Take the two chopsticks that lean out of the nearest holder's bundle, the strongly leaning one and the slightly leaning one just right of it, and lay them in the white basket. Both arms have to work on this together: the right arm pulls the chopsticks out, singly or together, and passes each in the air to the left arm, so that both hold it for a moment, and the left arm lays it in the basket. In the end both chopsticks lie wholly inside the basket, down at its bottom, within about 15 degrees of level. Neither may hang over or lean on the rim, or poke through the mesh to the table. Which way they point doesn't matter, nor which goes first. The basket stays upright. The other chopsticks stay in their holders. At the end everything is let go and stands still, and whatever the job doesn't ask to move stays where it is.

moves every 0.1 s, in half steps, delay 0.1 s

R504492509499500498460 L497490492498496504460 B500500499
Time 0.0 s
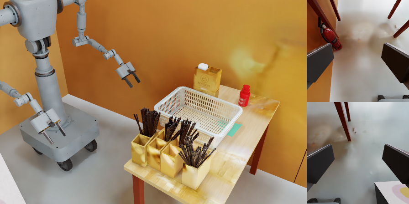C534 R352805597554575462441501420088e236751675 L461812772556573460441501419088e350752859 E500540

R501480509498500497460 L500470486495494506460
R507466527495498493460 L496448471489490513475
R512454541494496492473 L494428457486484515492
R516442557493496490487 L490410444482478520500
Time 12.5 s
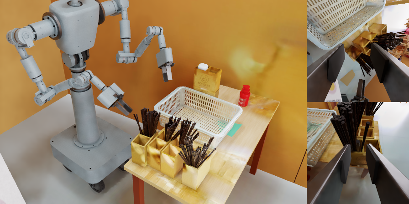C534 R464749591573557462455498411026e337749647 L520730649516577438538437432046e459733733 E500540

hold
hold
R504502499500500503500
R507506496
R513510494
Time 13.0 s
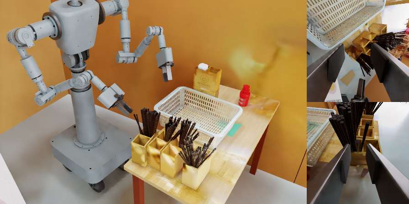C534 R465749590572558462455498411026e338749646 L520730649516577438538437432046e459733733 E500540

R518516490e504500476
R521520488e507500471
R524520488
R521520488
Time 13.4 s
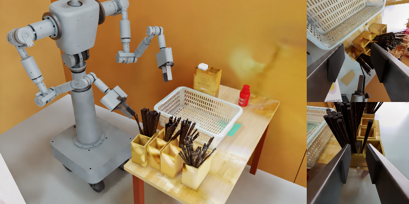C534 R470753588572558462455498411026e340749642 L520730649516577438538437432046e459733733 E500540

R521518491501500502500
R515512493
R509506495e505500481
R505504496500502500474e502500483
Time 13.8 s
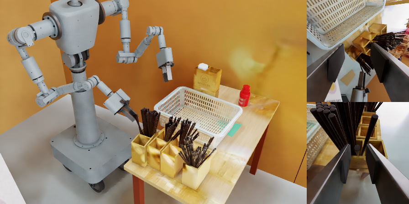C534 R473756586572558462455498411026e341748641 L520730649516577438538437432046e459733733 E500540

R502502499498500501474
R501500502500500500491
R500500500500500500494
R500500500500500500494
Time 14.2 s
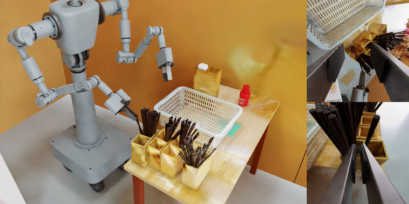C534 R473756586572558462454498411007e342748639 L520730649516577438538437432046e459733733 E500540

R500500500500500500494
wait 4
R498496501
R498490501
R496478501
R493468504
R489452506
R488438507
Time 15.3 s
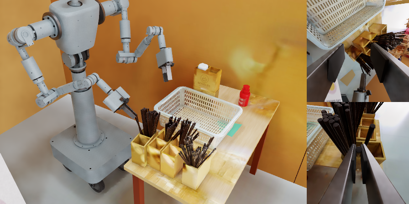C534 R472751587571559462455497411007e343748638 L520730649516577438538437432046e459733733 E500540

R486428509e522492480
R486422509e527490473
R488418510
R485420510
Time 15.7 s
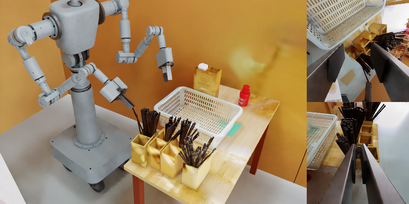C534 R468736589571559462455498411007e348746636 L520730649516577438538437432046e459733733 E500540

R486418511
R483420511
R475428517501500502494e542478466
R469438525502500506494e542476460
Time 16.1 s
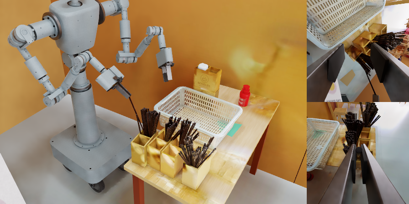C534 R463718593571560463455498411007e358742633 L520730649516577438538437432046e459733733 E500540

R465452539504500507494
R460470556506500511494
R484484569505496506494
R509494575503494500494e509494495
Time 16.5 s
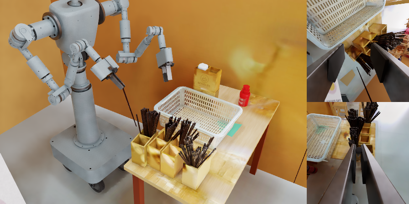C534 R456710603567566465455498411007e364738631 L520730649516577438538437432046e459733733 E500540

R538508575498490491494e486510489
R565514571495486484494
R578524568495486478494
R586526564493484472494
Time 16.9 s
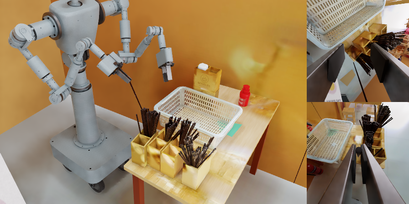C534 R470711619578556470464501407007e360740632 L520730649516577438538437432046e459733733 E500540

R584534565492482471494e442528483
R583538564493482469494e443524474
R581542561489480468494
R582542560489478465494
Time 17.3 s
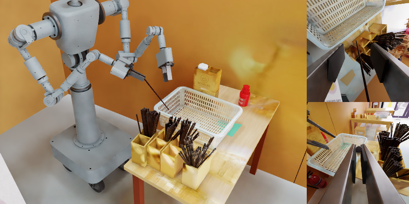C534 R487716632591535478476503403007e351745631 L520730649516577438538437432046e459733733 E500540

R571542553492482471494
R562534545493486475494
R544524531496488483494
R525518518497492490494
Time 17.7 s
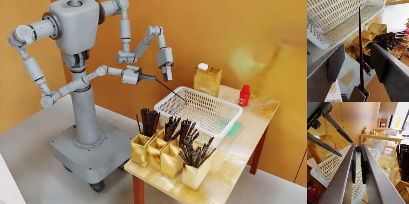C534 R502725643599512490490501401007e345747629 L520730649516577438538437432046e459733733 E500540

R513508507498498494494e499502508
R504504502
hold
hold
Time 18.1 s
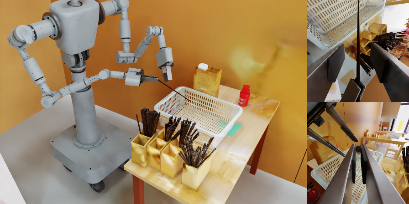C534 R504725644599509491491500400007e345747629 L520730649516577438538437432046e459733733 E500540

hold
hold
L502506496500500500485
L502512490500500500484
L506524482500500500494e534510532
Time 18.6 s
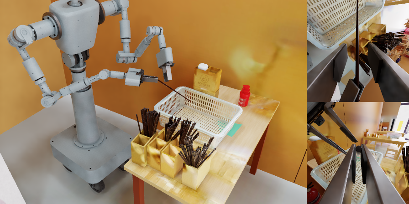C534 R504725644599509491491500400007e345747629 L521730648516576438538437432034e460733734 E500540

L508534472e545512543
L511540476
L511540476
L505530481501502502500e537502529
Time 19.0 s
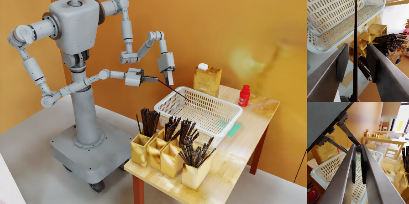C534 R504725644599509491491500400007e345747629 L523736643517576438538436433031e466735740 E500540

L503518487e549502538
L505508496502502499469
L504504502502500499469
L500502500500500500487
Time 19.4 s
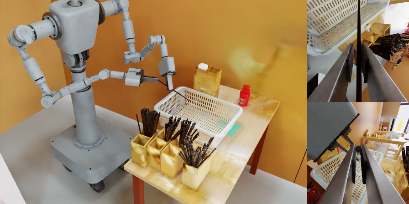C534 R504726644599509491491500400007e345747629 L523741641516577438538437432007e470735744 E500540

L500500500500500500494
L500500500500500500495
L500500500500500500495
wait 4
R500500500500500500520
R500500500500500500519
R500500500500500500509
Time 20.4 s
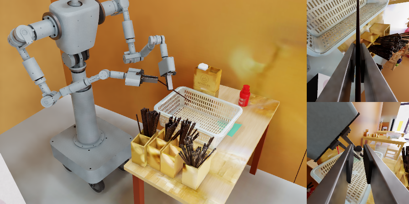C534 R504726644599509491491500400026e345747630 L523741641516577438537437432007e470735744 E500540

hold
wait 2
R490500500 L504504499
R483500501 L510508500
R471500496501500504500 L520514502503504495495e540496527
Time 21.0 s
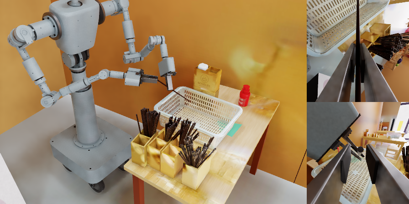C534 R502725645599509491491500400026e344748629 L523742640515577438537438431007e473735745 E500540

R461498490502502506500 L527518504508506491495e553490534
R453498471503506510500 L539524512513512484495
R448502452505508519500 L545528515516516479495
R453502427507510528500 L545530517521520475495
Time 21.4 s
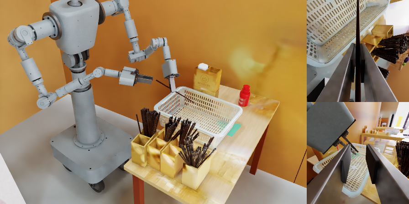C534 R492726639597519488488502401026e341748626 L531747642519580443524440424007e481732750 E500540

R458502410507512533500 L544528519524522473495
R460500401507514533500 L545526517523522471495
R460502401508514535500 L545528517523524471495
R464506405508514532500e542478476 L545530520526524471495
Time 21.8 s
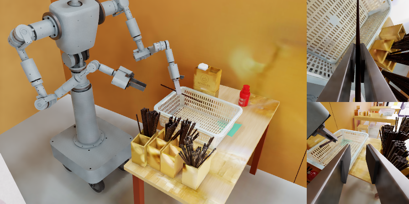C534 R484728621589543482479503402026e345746618 L539752645526584452501451413007e489729753 E500540

R468514410508514529500e536478478 L545528520524522470495
R470520419507510525500 L545528520523522471495
R471526423505508525500 L544528519524522473495
R471532423505510522500 L545528517526522471495
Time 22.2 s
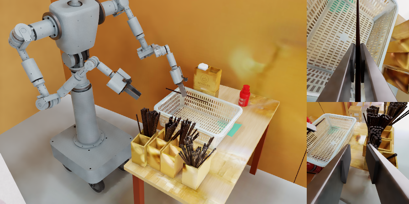C534 R475733601573564477469502405026e352740611 L550760650539585463472473408007e496725757 E500540

R473532426505510519500 L544528519524524470495
R475530435505508519500 L538524518521520475495
R479524445504506517500 L533522515518516480495
R487516462502504512500 L523514509511512486495
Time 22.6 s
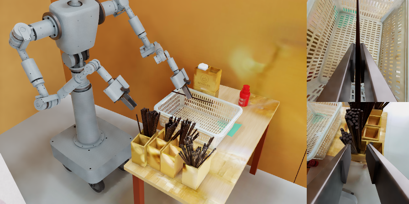C534 R470740587561575476463501407026e354737606 L558765653550581470454495411007e501723760 E500540

R493510475501504507500e507498502 L515510509508506491495
R496506488e505502509 L505506503503504495495
L501502502
hold
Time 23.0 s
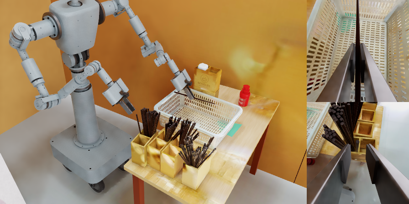C534 R468741582558577474461499408026e355736604 L561766654553580471452500413007e502722761 E500540

hold
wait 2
R502504499 L502514499
R506508498 L503528497501498502495
R512516496502500499500 L509556498
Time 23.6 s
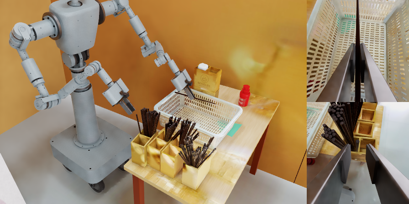C534 R469742582558577475461500408026e355736605 L562768654553579471452500412007e501722761 E500540

R516522495 L513578497500496500495
R518526493 L512600498
R522528492502500499500 L514614499501496502495
R521526494 L511606501
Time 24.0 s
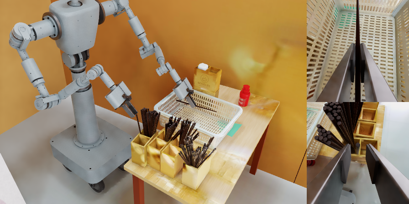C534 R473747580559577475461501408026e355737606 L566788653554579472454500411007e497725759 E500540

R516524495 L510596500501496502495e471514474
R512518496e501504514 L506574501e474512475
R509512498e501506514 L501560502
R506506501502500499474 L503544503
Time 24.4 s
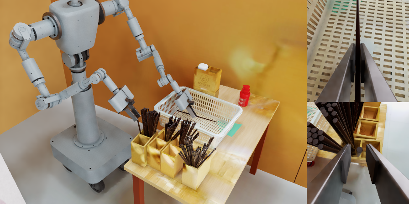C534 R476751580559577476461501408026e356737607 L567803653554580473455500411007e493727755 E500540

R500502500500500497474 L500532503
R499500498500500500491 L500520500
R500500500500500500493 L500512500
R501500502500500500493 L500506500
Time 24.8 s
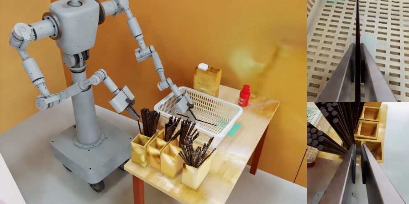C534 R477751580560576476461501408007e356737608 L567810653554580473455500411007e492727753 E500540

R500500500500500500493
hold
hold
R500496500 L500500500500500500525
R500490500 L500500500500500500525
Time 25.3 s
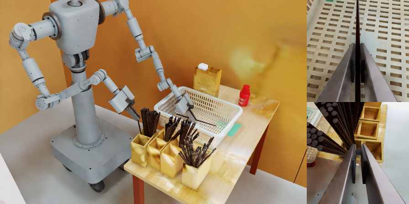C534 R477751580560576476461501408007e356737608 L567810653554580473455500411018e492727753 E500540

R500476500 L500500500500500500512
R502464499
R503446497 L498490501
R503430497 L496480501
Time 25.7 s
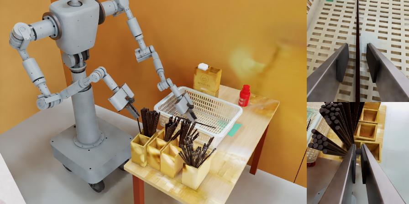C534 R476744580559577476461501408007e359735606 L567809653554580473456500410031e492728754 E500540

R503420497 L491460505495496504500
R504416499e548470505 L484440508494494508500
R506414498e553466508 L476420512489490512500
R506414501 L469406512484486518500
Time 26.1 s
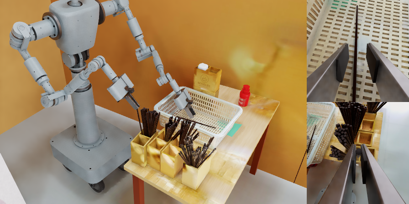C534 R476727579559577476461502408007e368728604 L562796653551581472460493409031e492729758 E500540

R501416502 L462402513479482522514
R498418504500500500493 L458400511478480523515e485516517
R483432514501500504493e545464515 L450400502476480525500e478516502
R469444525504500507494e541472525 L448402496475478526500
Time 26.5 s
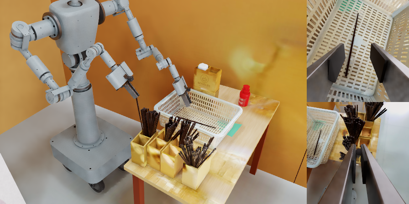C534 R474710580558578476461501408007e377720604 L554775657540585465478472406045e491731762 E500540

R466466551506500508494 L440404487474478529500
R465482565506498511493 L436408485474478529500
R492498579504498505493 L435408481472478528500
R515508588502496499493e515512560 L435408481472478528500
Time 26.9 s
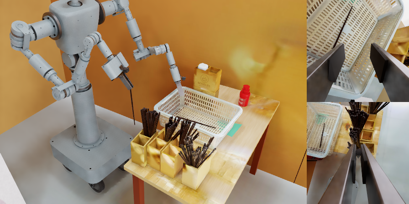C534 R468706593553582479461502408007e383718611 L540755654528584455502452412045e485733757 E500540

R539520592498494491493e502526568 L434410482473478530500
R559528594497494484493 L432410480473478530500e454504450
R558534587495492478493 L442420483476480525500e460502458
R556534581493490472493 L449432485481482521500
